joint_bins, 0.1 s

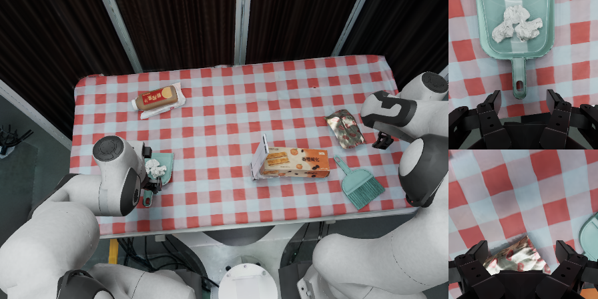R joints -41 16 13 -136 0 150 33, 453 -474 78, 1 6 -100, -96 27 1, 85. L joints -18 -22 32 -171 20 148 -44, 303 290 119, -3 -3 -100, -11 -99 3, 59. Camera 7 57 1192, 36 -2 -93, -7 -100 -1

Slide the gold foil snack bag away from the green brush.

128 128 128 128 128 128 127 255 128 128 128 128 129 128 128 177
